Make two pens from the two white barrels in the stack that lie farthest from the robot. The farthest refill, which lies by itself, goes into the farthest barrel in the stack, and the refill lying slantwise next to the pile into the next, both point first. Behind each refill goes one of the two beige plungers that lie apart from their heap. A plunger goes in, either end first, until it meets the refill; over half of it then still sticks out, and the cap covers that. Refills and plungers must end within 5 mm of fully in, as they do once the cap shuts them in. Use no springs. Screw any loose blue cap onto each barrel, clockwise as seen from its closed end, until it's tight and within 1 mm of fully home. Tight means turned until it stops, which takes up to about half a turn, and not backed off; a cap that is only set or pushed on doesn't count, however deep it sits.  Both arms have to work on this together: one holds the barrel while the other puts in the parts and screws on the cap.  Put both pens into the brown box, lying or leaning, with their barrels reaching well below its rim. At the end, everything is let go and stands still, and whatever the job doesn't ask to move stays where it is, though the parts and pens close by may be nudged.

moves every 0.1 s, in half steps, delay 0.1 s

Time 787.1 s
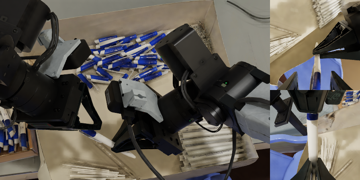C573 R490679279421547462480539590008 L481668285555581480581442489041

L499494494
L498498496
L498500496
hold
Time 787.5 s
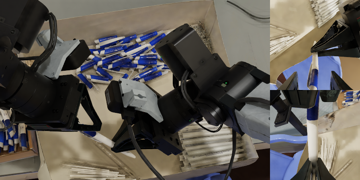C573 R490679279421547462480539590008 L481667284556581480580442489041

hold
hold
hold
hold
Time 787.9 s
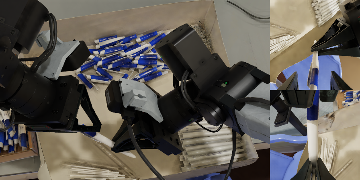C573 R490679279421547462480539590008 L481667284556581480581442489041

L502500500500500500492
L504498500502502500492
L504498500479468508500
L502498500456436516500
L500498502437408522500
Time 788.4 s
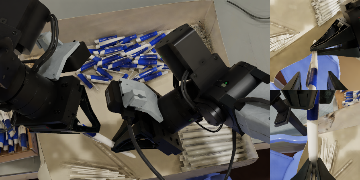C573 R490679279421547462480539590008 L481667283555581479582443497034

L500498504427396525500
L500498504423388528500
L500498504421384528500
L500498504418382530500
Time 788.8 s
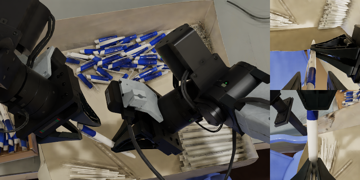C573 R490679279421547462480539590008 L481667283555581479573465559034

L500498504418382530500
L500498504418382530500
L500498504418380530500
L500498504439412522500
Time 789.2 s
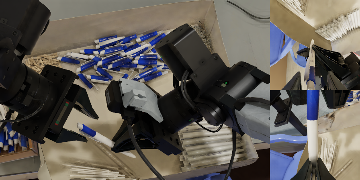C573 R490679279421547462480539590008 L481667283555581479537499593034

L500498504462444514500
L500498504481472506500
L500498504492484503500
L500498504496490502500
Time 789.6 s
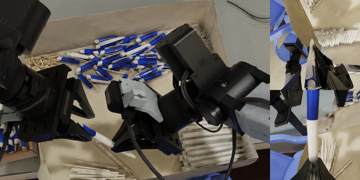C573 R490679279421547462480539590008 L481667283555581478509520598034

L500498504498494502500
L500498504
hold
L500498504
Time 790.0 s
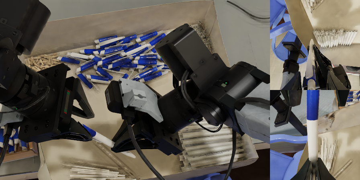C573 R490679279421547462480539590008 L481667283555581479506522597034

hold
hold
hold
hold
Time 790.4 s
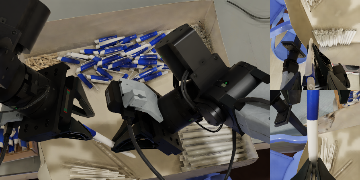C573 R490679279421547462480539590008 L481666283556581479506521598034

L498504500
L498506500
L498506500
L498504500
L498504500
L498504500
L498504500
L498504500
L498504500
L500504500
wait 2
L501504494498500500466
L501506488500502500466
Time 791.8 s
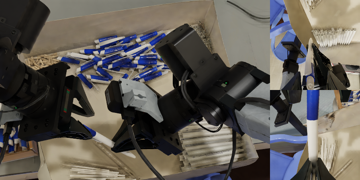C573 R490679279421547462480539590008 L481666283555581480506520598012

L501506488500502500488
R498496500 L501504494502500500492
R496492502 L498500496502500500492
R496492502 L498500496502500500492
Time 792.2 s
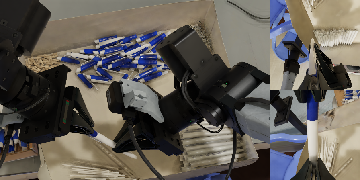C573 R490680279421548462481540590008 L481667282556580479507521597008

R496492502 L498500496527536493492
R496492502 L498500496554572484492
R496492502 L498500496573602475492
R496492502 L498500498585618473492
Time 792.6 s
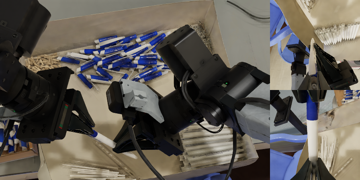C573 R490680279421548462481540590008 L481667282556580479525508597008

R496492502 L498500498589626471492
R496492502 L498500498592630469492
R496494502 L500500500594632468492
R496494502 L500500500596634468492
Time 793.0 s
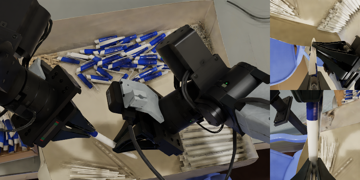C573 R490680279421548462481540590008 L481667282556580479570468563008

R496494500 L500500500500500500492
R496494500 L500500500500500500492
R498494500 L502500500494490501492
R498494500
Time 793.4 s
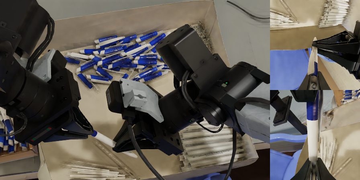C573 R490680279421549462481539590008 L481667282555580479579457543008

R498494500
R498494500 L502500500515520495492
R498494500 L502500500527538491492
R498494500 L500500500536552486492
R498494500 L502500502542560484492
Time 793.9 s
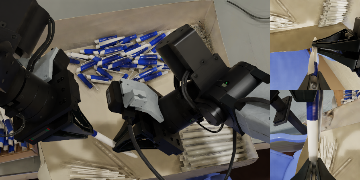C573 R490680279421549462481539590008 L481667282555580479581453534008

R498494500 L502500500536550486492
R498496498 L504500500527538491492
L504500500519524494492
L504500500515518495492
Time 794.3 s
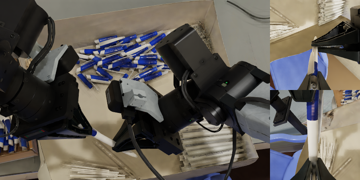C573 R490680279421548462481539590008 L480667282556580478583446514008

L504500500511514495492
L504500500510512497492
L504500500508510497492
L504500500506508497492
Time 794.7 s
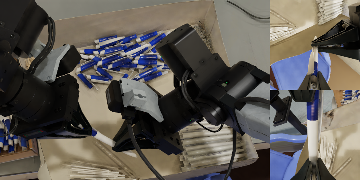C573 R490680279421548462481539590008 L480667282556580478583445510008

L504500500504506498492
L504500500
L504500500
hold
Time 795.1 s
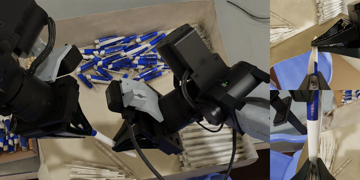C573 R490680279421548462481539590008 L480667282556580479583444506008

R498498498500500502514
R498498500500500502508
R500500500502500502505
R510522505499506488500 L500500504496492502492
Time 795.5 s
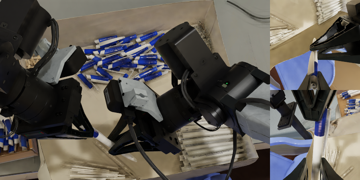C573 R488676279419543460476537590017 L481667281555580478583444501008

R512528505499506486500 L497500508496490502492
R512528505499506486500 L497500508496490502492
R512526505499506486500 L497500506496492502492
R525518513499506486500 L498500504496494500492
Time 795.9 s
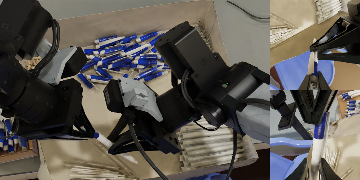C573 R488676279419543460475537590016 L481667281555581478583444503008

R538508518499506488500
R558500538504502476500 L491496507513490495492
R574492560512500465500 L483494508525484493492
R582506577520494440500 L465484510552470487492
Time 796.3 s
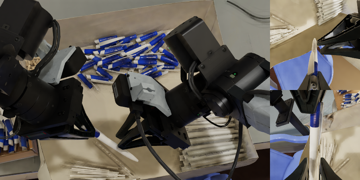C573 R493675283420548463480536591016 L481669281555581479583444506008

R592544578521492414500 L453460523578458482492
R603578573517490393500 L435446541601438495492
R617586571518490383500 L425438565612422510492
R629586574516490381500 L413444581610404528492
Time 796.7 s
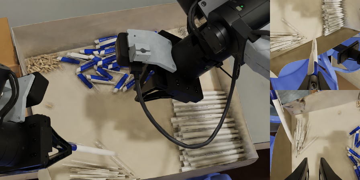C573 R500672300439576475488523597016 L471669276556581515582442506008

R637586575516490381500 L401448584604392539492
R632616546498492401500 L375466579585384557492
R627642517480492420500 L343478574569376570492
R611650496472494443500 L316496563552374582492
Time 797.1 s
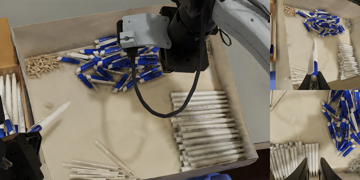C573 R513683314479597484494515599016 L458666282519572566588457521008

R591646493472496459500 L302520544537376590492
R567624493481496474500 L312562525518394578492
R545606497488496483500 L330586510507414565492
R532586497493496487500 L353592501503434547492
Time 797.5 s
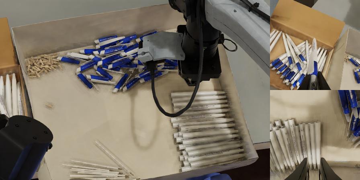C573 R524702313496597474497526597016 L435676290455559567576487563008

R526574497493496489500 L379594499500448536492
R525558493493498489500 L419582502503466524492
R525544491491498489500 L445572504506478517492
R526536487489498489500 L466554500509486513492
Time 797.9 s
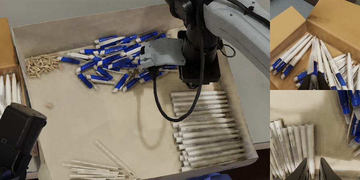C573 R525708315497597476496524597016 L418693290431553549559502581008

R526532485487498489500 L476540501509490509492
R528532483487498489500 L486528499497494490492
R528530483487500487500 L493532491479496470492
R526528483487500489500 L500542484461498446492
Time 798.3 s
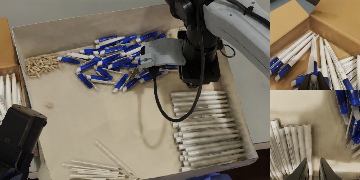C573 R525710315497597476496524597016 L415700291428551547555501583008

R518516486491500491500 L514546483451500429492
R511504487492498495500 L523556474444504420492
R505498492 L532568461436510419492
R503496494 L535568451444514438492
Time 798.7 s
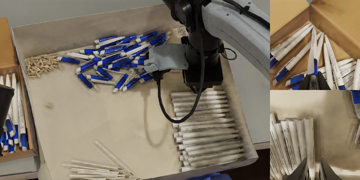C573 R528713313501596472497528596016 L412700294443573538550494586008

R500498498 L535562449454514457492
L531556453465514472492
L527550457470512479492
L522544458472510483492
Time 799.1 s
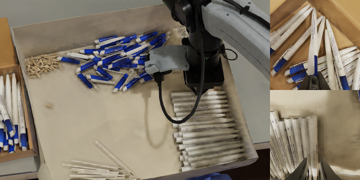C573 R528712313502596471497529596016 L414703293456584531551495586008

L520542460473510485492
L518538464477508488492
L515532467481506488492
L511524473485502490492
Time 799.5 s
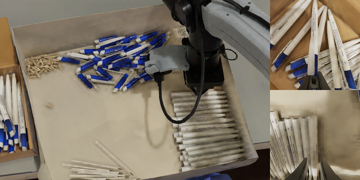C573 R528712313502596471497529596016 L416706291460588527554498584008

L508516481489502493492
L505510488494500495492
L502504496
hold
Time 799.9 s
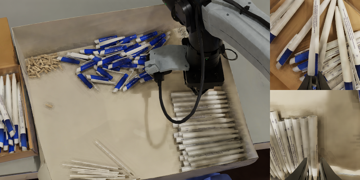C573 R528712313502596471497529596016 L417708288464591522555502584008

hold
hold
hold
L500498502502500500514
L500498504502500502509
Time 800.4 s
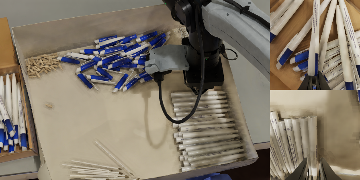C573 R528712313502596471497529596016 L417709287465591521555502584009

L495494508504498504507
L485478525513498511500
L483478524513498513500
L483478524513498513500
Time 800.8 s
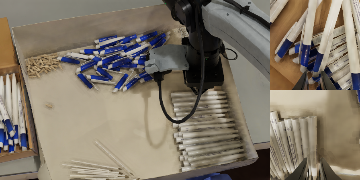C573 R528712313502596471497529596016 L419711285470594517556503583017

L484478522513496513500
L486458521513496511500
L492440519511498509500
L498400516510498505500
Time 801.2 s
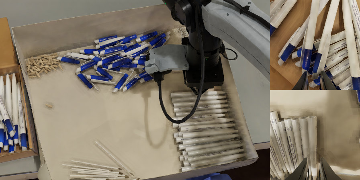C573 R528712313502596471497529596016 L418710286466592518555504583017

L501368510510498503500
L499332506508500503500
L496316500
L513356495490528503500
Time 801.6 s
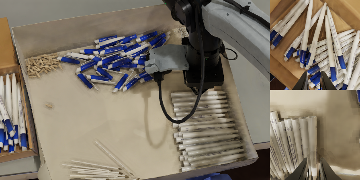C573 R528712313502596471497529596016 L418691290466591522555500583017

L527404489472556503500
L548464485460582502500
L563502493454596499500
L575524498454604495500
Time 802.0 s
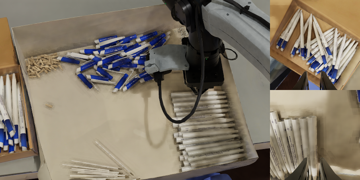C573 R528712313502596471497529596016 L422675293470593523573507567017

L578524504458608494500
L582516509467612488500
L583510511471612487500
L584512509474614483500
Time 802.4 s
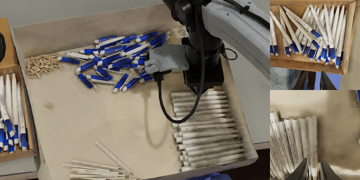C573 R528712313502596471497529596016 L433680294481597514597516520017

L586514509476614481500
L586514505480614480500
L586512503482614478500
L589510499484616476500
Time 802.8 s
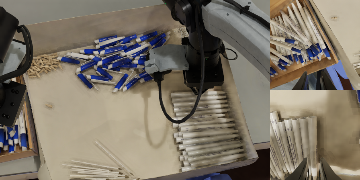C573 R528712313502596471497529596016 L444684296493600507594509466017

L589510499487616472500
L589512495491616471500
L589512491491614469500
L590510489496614465500
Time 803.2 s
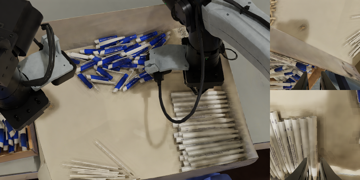C573 R528712313502596471497529596016 L455687296505600499562496422017

L592508489496614461500
L590506485498614460500
L592506484500614458500
L591506477503612454500
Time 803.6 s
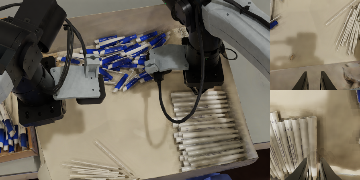C573 R528712313502596471497529596016 L467690296516598491512489401017

L591504473505612452500
L588512469505608450500
L586520467505604448500
L565550457500578458500
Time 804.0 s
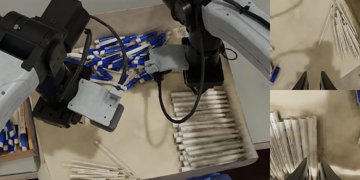C573 R528712313501596471497529596016 L478694293526595481459493409017

L547576453497552470500
L529582455496528479500
L525568468500514482500
L530536487506506481500
